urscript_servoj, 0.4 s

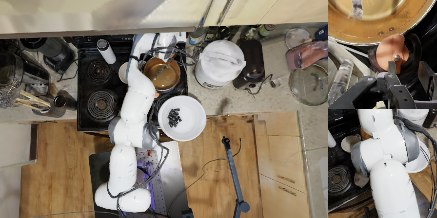R joints -18 55 -17 -49 14 109 23, 733 -358 204, 11 -5 -99, 81 58 6, 34. Camera 261 -240 1250, 12 -2 -99, -19 -98 0
servoj([-0.3068, 0.9594, -0.2971, -0.8478, 0.2407, 1.9077, 0.3976])
rq_move(157)

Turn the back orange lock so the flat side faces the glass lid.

servoj([-0.3146, 0.9789, -0.2913, -0.8757, 0.2467, 1.9435, 0.4032])
